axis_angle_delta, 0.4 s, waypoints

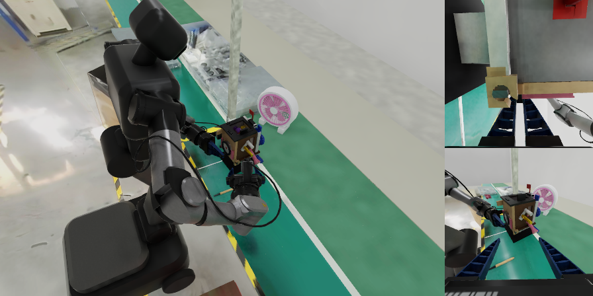R 270 -288 195, 40 86 -33, 91 -41 3, 85. L 267 -88 87, 34 -94 -1, 0 -1 100, 11. Camera -130 -892 1081, 31 62 -73, 90 -43 1

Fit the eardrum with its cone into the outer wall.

right position: 0.0 0.0 0.0; gripper: 8.6
left position: 1.3 0.2 0.1; rotation: -0.69 -0.05 0.72 0.2; gripper: 0.0
